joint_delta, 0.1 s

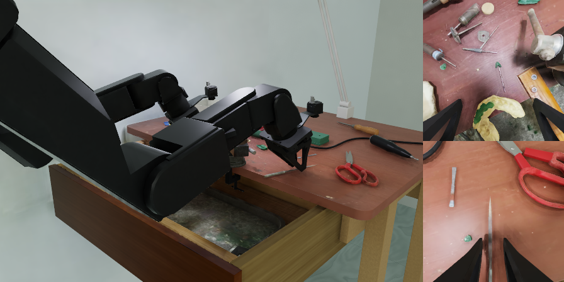R joints -44 -1 2 -59 4 -18 76, 637 -219 17, 45 -13 -88, -27 -96 1, 26. L joints 39 2 -22 71 15 -3 -79, 579 37 23, 43 -22 -88, -43 -90 1, 92. Camera -75 -667 352, 67 67 -33, 71 -71 0

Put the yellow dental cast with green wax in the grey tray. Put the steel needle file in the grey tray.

R503497497500498501500501 L497488501499501497500502
